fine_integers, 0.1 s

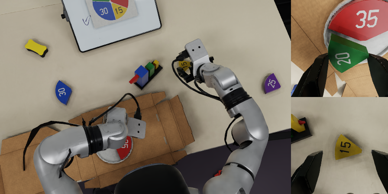R 401 -229 50, 62 13 -77, 20 -98 -1, 69. L 254 58 52, 2 15 -99, -93 36 4, 48. Camera 63 10 929, 29 -8 -95, -27 -96 0
40098,-22862,4965,-28751,-2934,-10257,6874,25378,5791,5193,-17147,25039,1781,4840

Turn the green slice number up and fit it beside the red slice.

40109,-23187,4979,-28860,-2848,-10277,6874,25765,5979,5097,-17126,24770,1653,3826
